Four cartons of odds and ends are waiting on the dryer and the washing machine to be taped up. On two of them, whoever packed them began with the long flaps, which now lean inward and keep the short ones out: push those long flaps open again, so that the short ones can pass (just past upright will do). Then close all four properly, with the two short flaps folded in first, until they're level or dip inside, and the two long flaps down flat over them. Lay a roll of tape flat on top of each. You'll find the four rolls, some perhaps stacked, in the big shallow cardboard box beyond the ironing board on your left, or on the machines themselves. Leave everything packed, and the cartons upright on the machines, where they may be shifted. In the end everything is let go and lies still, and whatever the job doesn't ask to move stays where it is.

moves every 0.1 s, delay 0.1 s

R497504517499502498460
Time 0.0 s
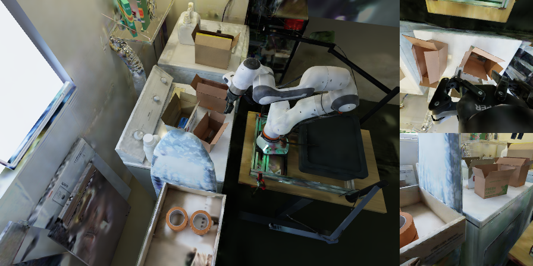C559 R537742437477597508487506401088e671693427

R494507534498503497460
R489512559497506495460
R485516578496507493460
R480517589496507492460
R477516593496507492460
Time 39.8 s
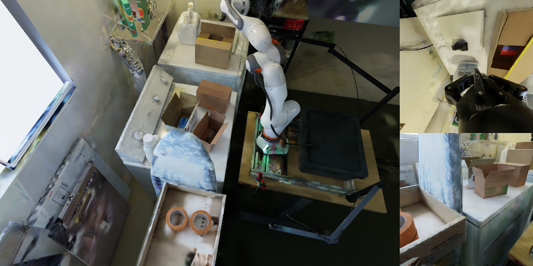C559 R537732633468584543463530412000e592701489

R482506464505496501500
R479496443503496501500
R484502434502496500500
R490512432501497499500
R496528441
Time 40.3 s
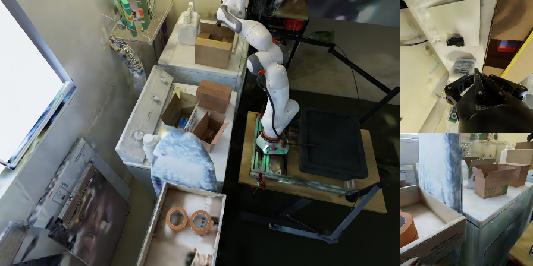C559 R528735620464582544464532412000e592693480

R499539451
R502538466502499497500
R503533478502500497500
R502505486503500498500
R501480490503499498500
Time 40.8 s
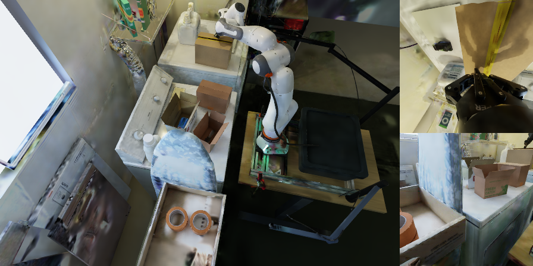C559 R527747608465583543464530412000e595686470

R499461491503499499500
R498452490503499498500
R499462492502499498500
R499475495501499497500
R500488500501499497500
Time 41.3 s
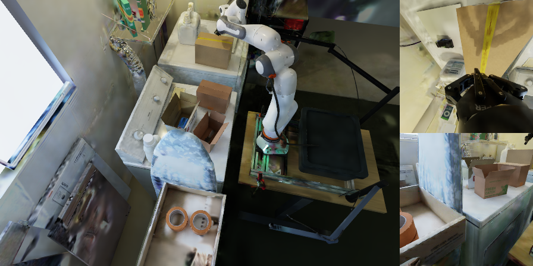C559 R527737604464582545464532412000e598683466

R500495503501499497500
R500497504501499497500
R500497504501499497500
R499497504501499497500
R499497504
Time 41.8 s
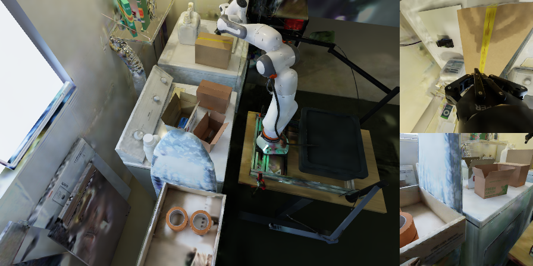C559 R528735603465582544465532412000e598683465

R498498504
R498500504
R498501504
R499502503
hold
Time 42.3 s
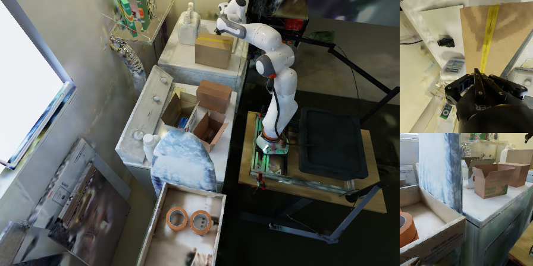C559 R527734604465582545466533412000e598683466

hold
hold
R500498499
R500499498
hold
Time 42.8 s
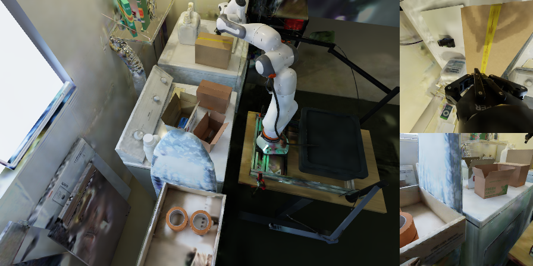C559 R527734605465582545466533412000e597683466

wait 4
R495503482498500499500
R489506466496501498500
R480510443493501496500
R475512424491501495500
R473513412490501494500
